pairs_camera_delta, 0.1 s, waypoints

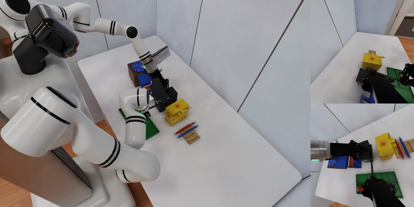R -47 31 926, 4 15 99, 43 89 -15, 7. L 57 -44 957, 48 80 35, -67 60 -45, 0. Camera 847, 0 -61 -80

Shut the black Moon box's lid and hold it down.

R: position x=+19 y=-9 z=+6 rotation rx=+0.0 ry=+0.1 rz=-0.2 grip=-7 | L: position x=-1 y=+2 z=+1 rotation rx=-0.3 ry=-0.1 rz=+0.1
